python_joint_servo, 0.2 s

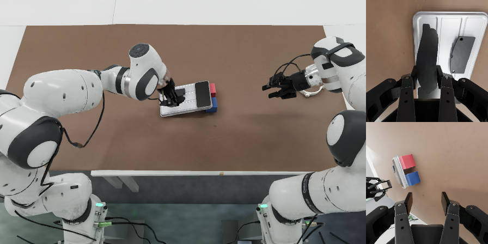R joints 2 -7 -20 -140 49 111 -29, 439 -362 129, 5 74 -67, -23 -64 -73, 54. L joints 7 3 -50 -131 -17 144 -121, 420 22 90, 0 -30 -95, 100 9 -3, 36. Camera -154 -19 1092, 43 1 -90, 0 -100 -1
right.servo_j([0.038, -0.117, -0.347, -2.446, 0.849, 1.929, -0.513])
right.gripper.move(0.054)
left.servo_j([0.127, 0.060, -0.874, -2.290, -0.305, 2.522, -2.115])
left.gripper.move(0.036)

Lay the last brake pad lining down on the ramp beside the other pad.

right.servo_j([0.029, -0.057, -0.353, -2.344, 0.628, 2.004, -0.812])
left.servo_j([0.038, 0.195, -0.809, -2.220, 0.011, 2.517, -2.358])
left.gripper.move(0.000)
